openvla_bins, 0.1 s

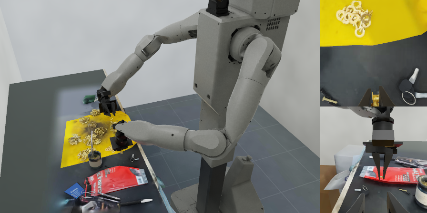R -265 44 1646, 40 52 -75, -92 22 -33, 23. L -206 219 1547, -16 53 83, 93 -19 30, 9. Base. Camera 1138, 0 -83 -57

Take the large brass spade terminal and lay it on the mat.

128 128 128 128 128 128 65 127 132 132 114 132 124 0 128 128 128
